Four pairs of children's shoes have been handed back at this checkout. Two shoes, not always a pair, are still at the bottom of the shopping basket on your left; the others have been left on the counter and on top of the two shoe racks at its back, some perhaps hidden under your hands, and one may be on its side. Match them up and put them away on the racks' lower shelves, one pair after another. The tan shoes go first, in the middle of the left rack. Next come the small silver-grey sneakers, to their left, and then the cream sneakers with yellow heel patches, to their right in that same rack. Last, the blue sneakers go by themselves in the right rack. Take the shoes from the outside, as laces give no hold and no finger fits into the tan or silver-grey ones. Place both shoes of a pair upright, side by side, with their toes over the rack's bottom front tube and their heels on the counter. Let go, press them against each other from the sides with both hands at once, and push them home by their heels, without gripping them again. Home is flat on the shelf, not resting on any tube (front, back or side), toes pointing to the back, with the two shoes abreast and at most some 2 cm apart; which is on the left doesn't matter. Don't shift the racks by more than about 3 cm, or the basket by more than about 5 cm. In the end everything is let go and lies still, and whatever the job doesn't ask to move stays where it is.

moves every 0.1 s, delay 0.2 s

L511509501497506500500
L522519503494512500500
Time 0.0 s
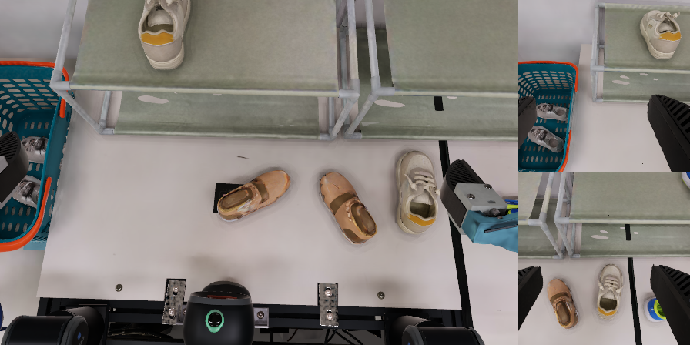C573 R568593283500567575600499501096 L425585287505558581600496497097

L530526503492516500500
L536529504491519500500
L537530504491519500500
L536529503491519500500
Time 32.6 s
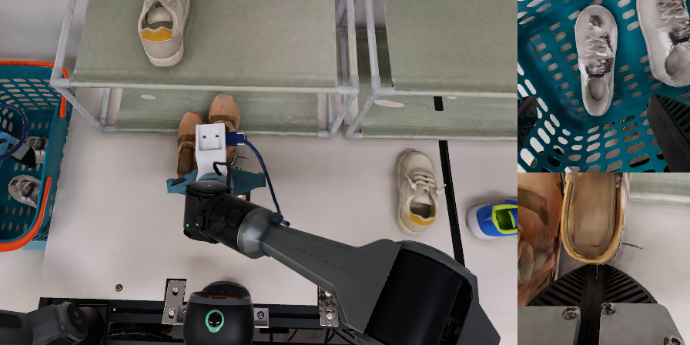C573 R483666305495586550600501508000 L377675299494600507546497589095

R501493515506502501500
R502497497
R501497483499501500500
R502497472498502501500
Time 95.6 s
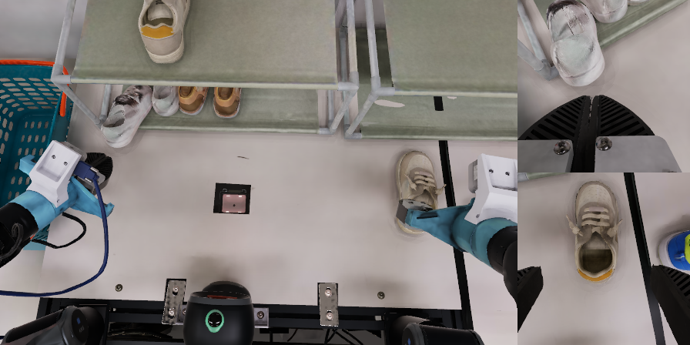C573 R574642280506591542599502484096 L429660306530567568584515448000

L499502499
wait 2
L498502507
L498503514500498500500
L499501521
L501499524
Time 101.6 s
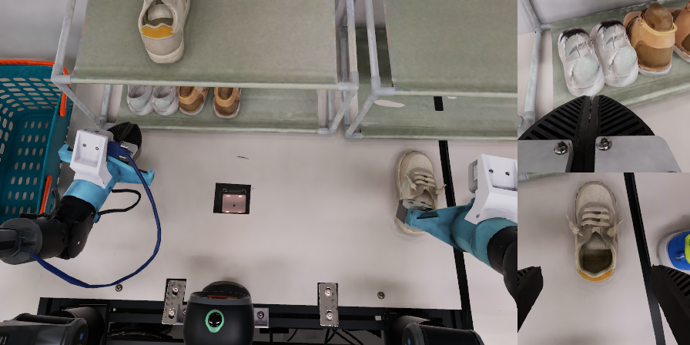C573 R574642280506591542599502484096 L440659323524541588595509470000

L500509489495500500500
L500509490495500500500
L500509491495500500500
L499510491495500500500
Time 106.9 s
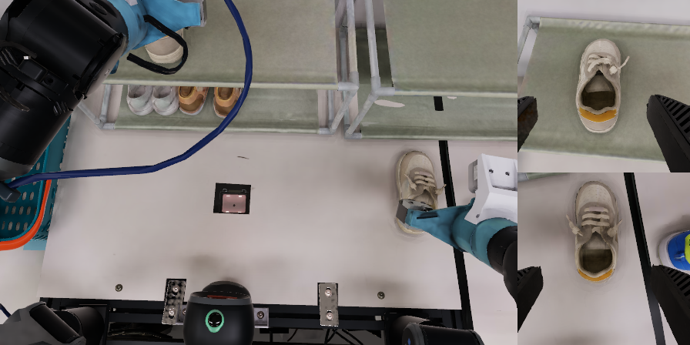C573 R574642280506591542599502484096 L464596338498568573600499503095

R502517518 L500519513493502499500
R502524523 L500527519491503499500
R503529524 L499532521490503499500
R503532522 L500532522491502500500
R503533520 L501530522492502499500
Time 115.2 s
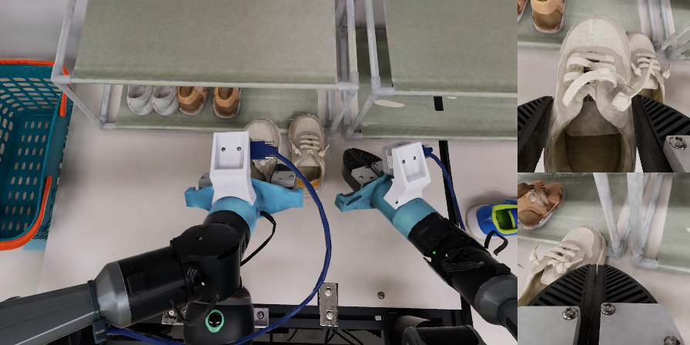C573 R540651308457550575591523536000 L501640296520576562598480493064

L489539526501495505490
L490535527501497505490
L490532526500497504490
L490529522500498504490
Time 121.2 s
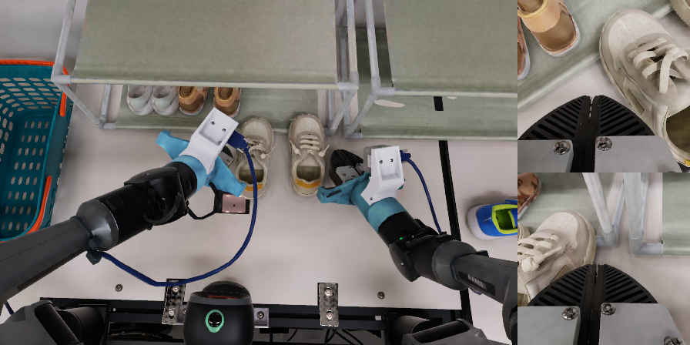C573 R538664312468552579594525523000 L483660312524581554582513444000

R485497506503501500500 L511511497
R483496505 L512507498
R482495504 L512507498
R481496504 L511508497498500502500
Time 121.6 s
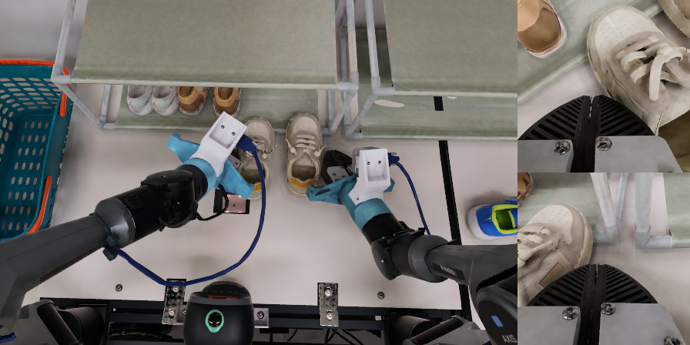C573 R535667313471552581595524519000 L487663312525581553582512444000

R481497503 L511508497498500502500
R487498502 L506509496497500502500
R490498502 L504510496497500502500
R489498502 L505510495
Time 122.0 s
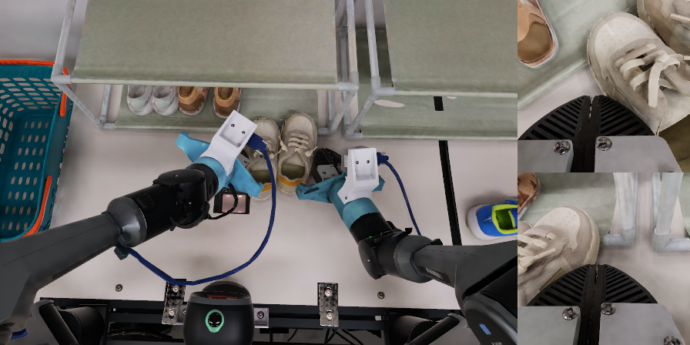C573 R531666314473551582596524517000 L490662313524581554582513444000

R489498502 L505510495
R489497502501497499500 L505510495
R489497502501497499500 L505510495
R501495499500498500500 L490507495497501500500
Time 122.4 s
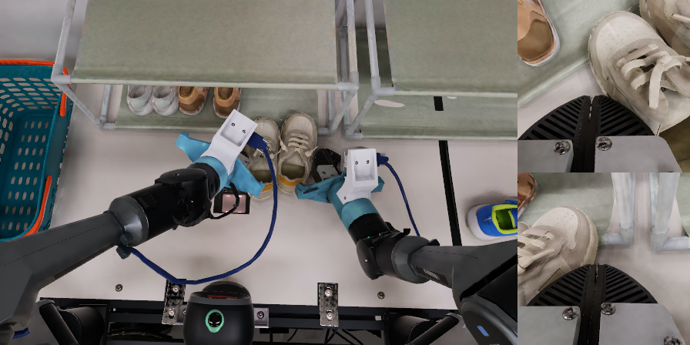C573 R531666314474551582596524516000 L490662313523581554583513445000

R513492496 L476505494496500500500
R516488487499500502500 L464503493494497498500
R516488479498503503500 L455500493493494496500
R508490471497505504500 L454498493494493494500
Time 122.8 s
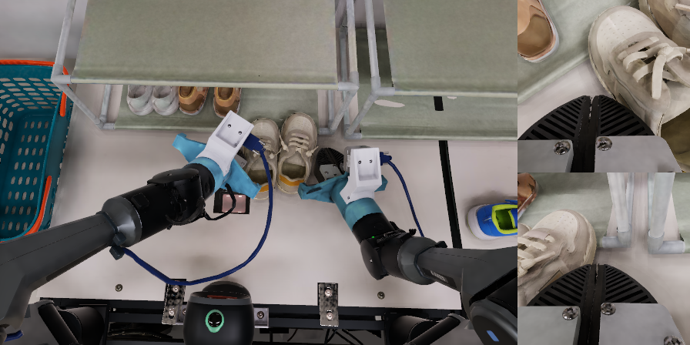C573 R533665313473550582596523518000 L488662312525582552582511444000

R502492467496507505500 L456497492495494492500
R496496465495507506500 L458496493498495493500
R493500465494507506500 L459495494501497494500
R491505466493507503500 L472499496501498497500
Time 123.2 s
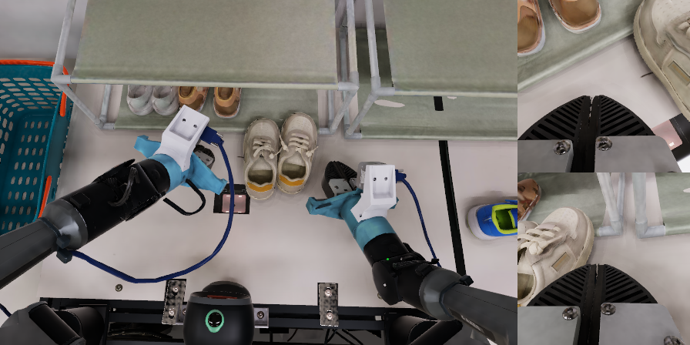C573 R535661304474551582595528512000 L473660310527582550587501450000

R490508467493506501500 L485502497
R488511469494505498500 L495504497
R485509472496505496500 L497504497
R481507478500504494500 L497504497
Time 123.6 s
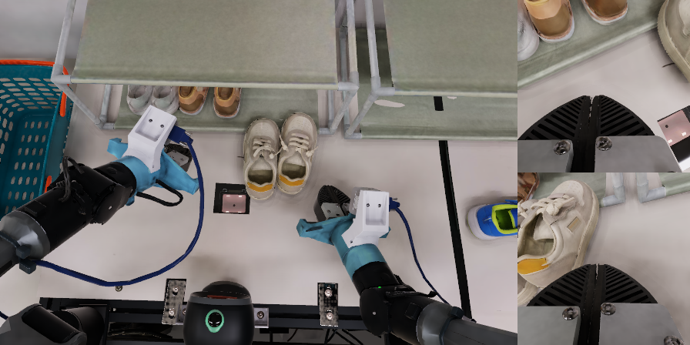C573 R531663292478556580595532504000 L465658310530580551588498452000

R482506483501503493500 L497504497
R484504487502502493500 L498504497
R489502492502501495500 L499502499
R490501495502500496500 L499501500
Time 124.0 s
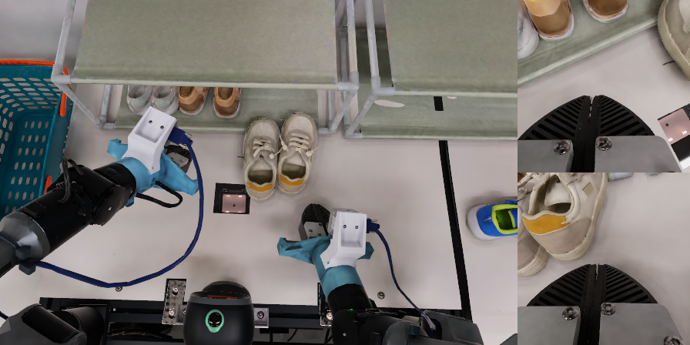C573 R525666285484558580596526500000 L465658309530581551588498452000

R490501497502500497500
R488501497502499497500
R489501497502499498500
R490501498502500498500
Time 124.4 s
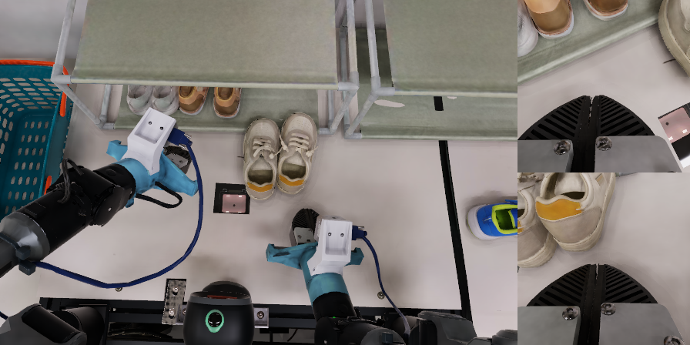C573 R522667284487558581598522500000 L465659309530581551588498452000

R490501498502500498500
R490501498502500498500
R492500498
R495500498
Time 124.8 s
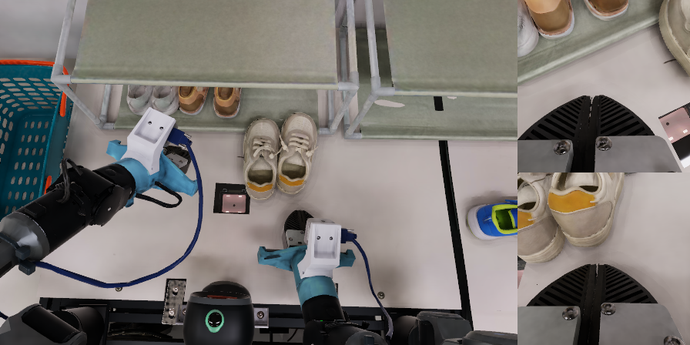C573 R519667283488556582598520500000 L465659309530581551588498452000

R497499499
R498499499
R498499499
R498499500
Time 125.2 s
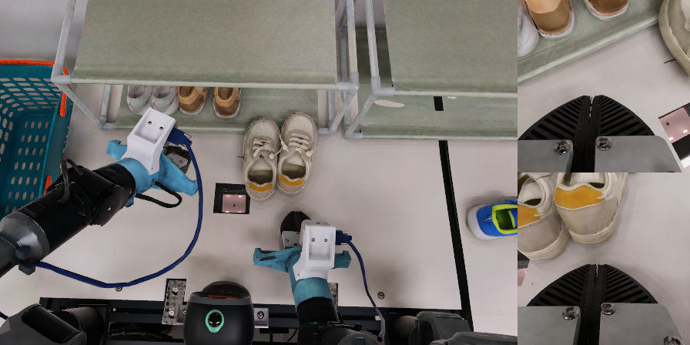C573 R518668283489556582598519500000 L465659309530581551588498452000

hold
hold
hold
hold
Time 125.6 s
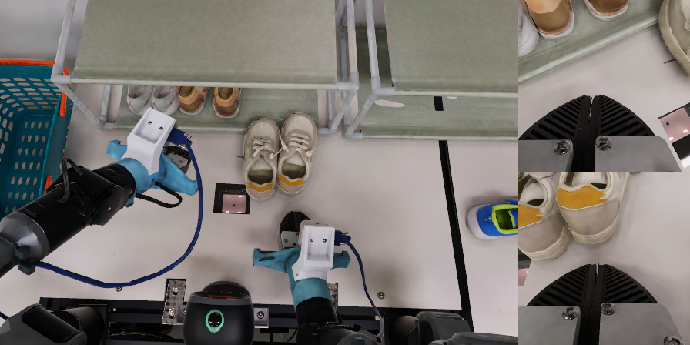C573 R517667283489556582598519501000 L465659309530581551588498452000

R497500504500505503500
R495499509500510506500
R493499512500514509500
R495499515501516510500
R495500515501517510500
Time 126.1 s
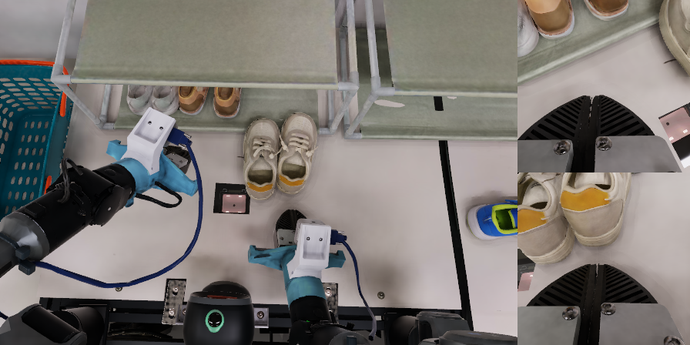C573 R515667284491555583598522496000 L465659309530581551588498452000

R495499515501517511500
R498499510500512508500
R501500506500507504500
R503501510497503500500
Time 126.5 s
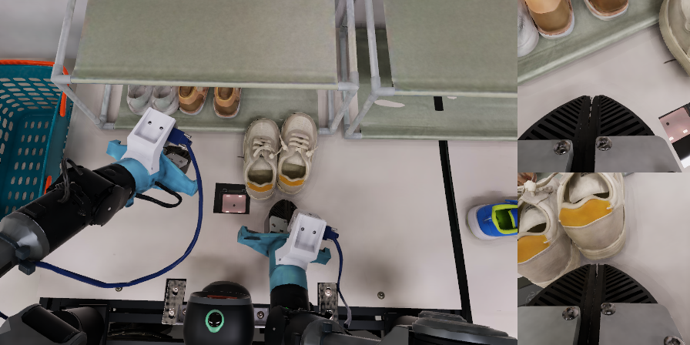C573 R513667289500554584593532480000 L465659309530581551588498452000

R504501516495501497500
R505501521494499496500
R503501521494496496500
R503499521495495497500
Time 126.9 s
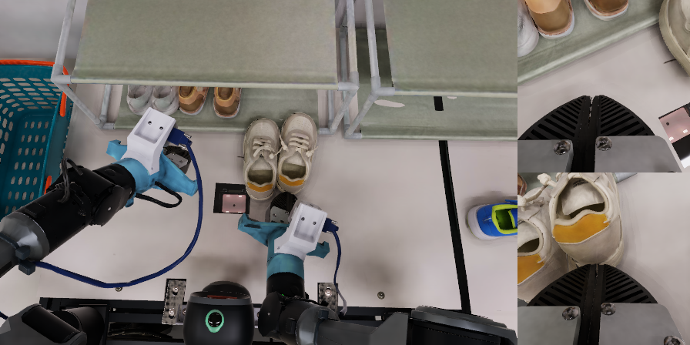C573 R514667293505555583592530475000 L465659309530581551588498452000

R502497520496494497500
R501495517497495498500
R500494514498495499500
R499494512498495499500
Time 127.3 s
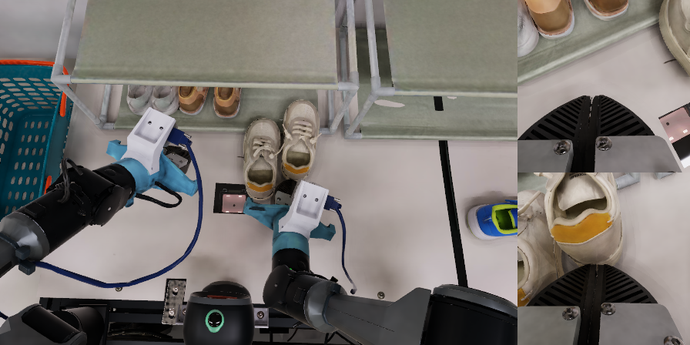C573 R517668299505560580594523476000 L465659309530581551588498452000

R499494510499495499500
R498493510499495499500
R498493510499495499500
R499493510499495499500
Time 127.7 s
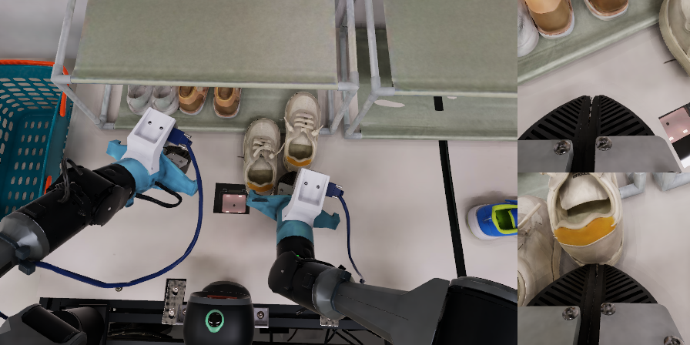C573 R518667302504561579596519479000 L465659309530581551588498452000

R498494507499496500500
R497495505
R496496503
R496496502
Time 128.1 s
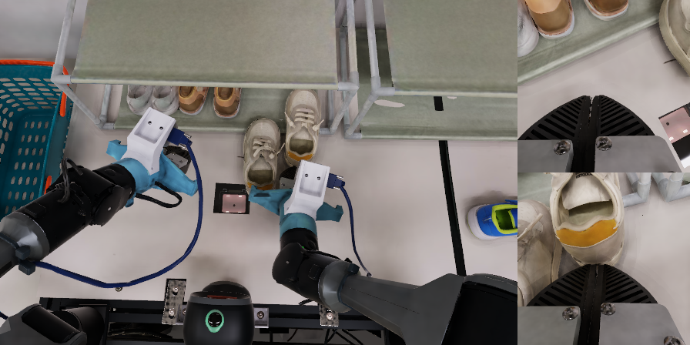C573 R519667304504562578597516483000 L465659309530581551588498452000

R496496502
R496496502
R496497502
R497498501
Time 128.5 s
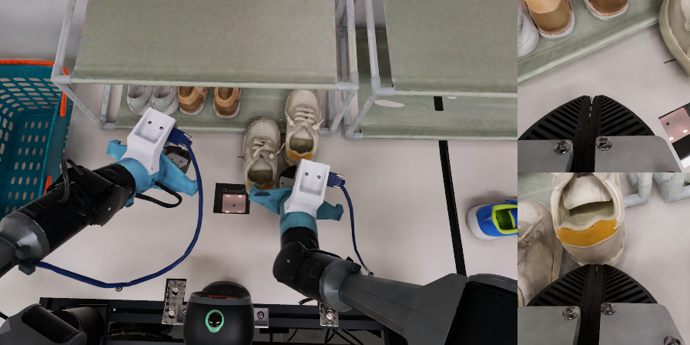C573 R519666304503563578597517483000 L465659309530581551588498452000

hold
hold
hold
hold
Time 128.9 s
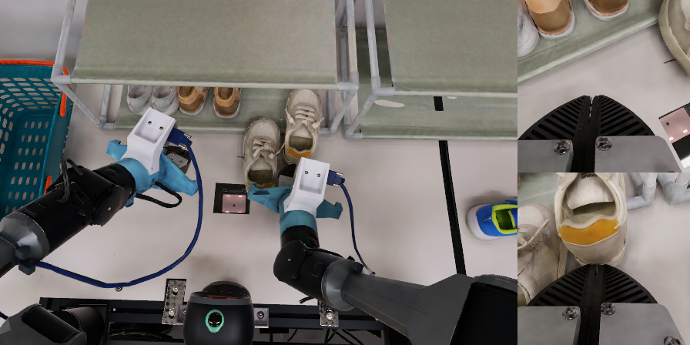C573 R518666305501563578597518484000 L465659309530581551588498452000

R498500499500506505500
R496499498500512510500
R494499497501516514500
R495500496501519515500
R499502497501514510500
R502503498500508504500
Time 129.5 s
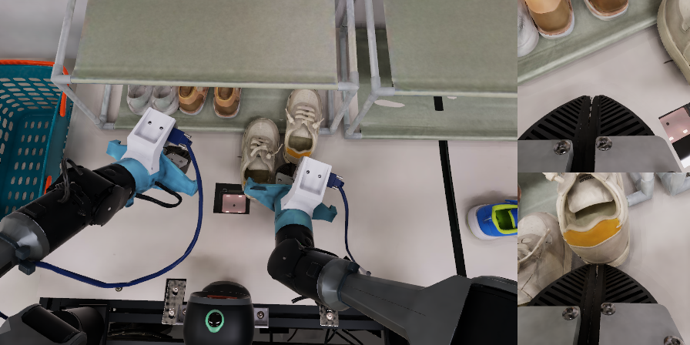C573 R516664305503562578592529474000 L465659309530581551588498452000

R508502505503503495500
R512500511505502488500
R516498517507500483500
R517496520509499480500
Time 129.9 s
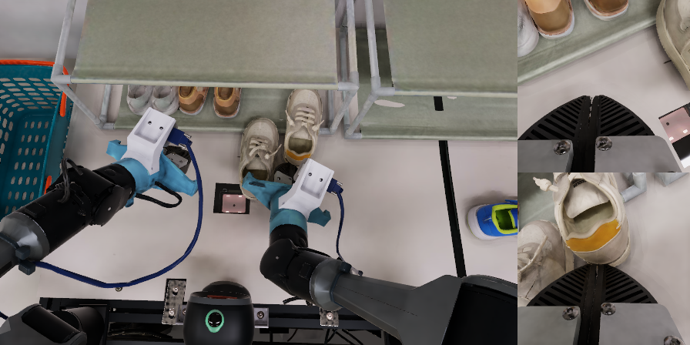C573 R515664305506561579588534467000 L465659309530581551588498452000

R519496523508497478500
R520496525507496478500
R516498518504497484500
R510500509502499491500
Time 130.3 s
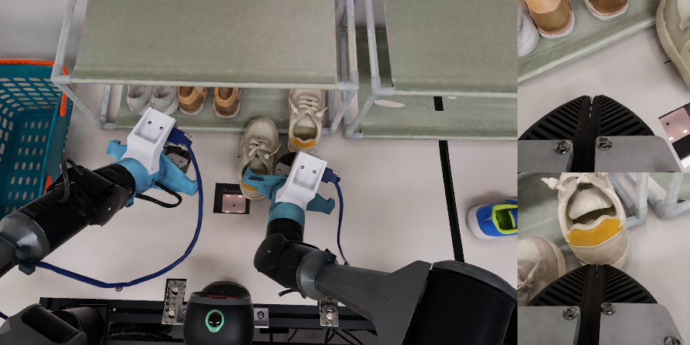C573 R519663312514553583594518472000 L465659309530581551588498452000

R505501492504499495500
R504501479508499497500
R505500469508497498500
R505500464507496498500
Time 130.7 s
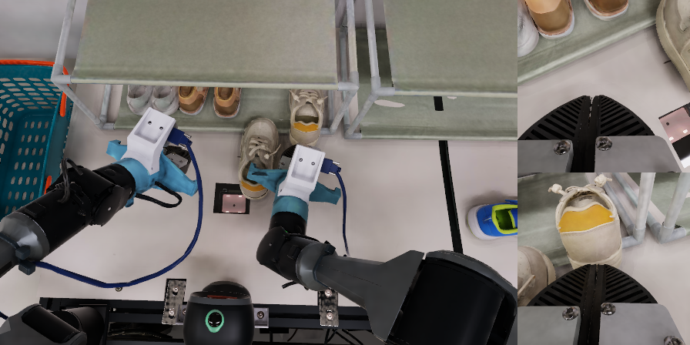C573 R521662314516549586597510476000 L465659309530581551588498452000

R506500462505495498500
R506498462503494499500
R506497462502494500500
R506497463501494500500
